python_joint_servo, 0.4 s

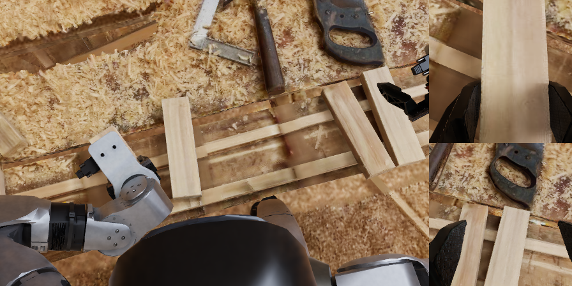R joints 2 -57 -28 -8 26 57 48, 259 -322 125, 63 23 -74, 31 -95 -3, 81. L joints -54 49 -102 -34 -103 -42 92, 200 130 30, 41 27 -87, 47 -88 -5, 49. Camera 100 -3 738, 17 -3 -99, -16 -99 0
right.servo_j([0.032, -0.993, -0.494, -0.139, 0.458, 0.997, 0.843])
right.gripper.move(0.081)
left.servo_j([-0.950, 0.850, -1.779, -0.587, -1.805, -0.732, 1.600])
left.gripper.move(0.049)

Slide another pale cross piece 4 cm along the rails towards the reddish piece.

right.gripper.move(0.082)
left.servo_j([-1.064, 0.785, -1.918, -0.581, -1.850, -0.870, 1.598])
left.gripper.move(0.030)
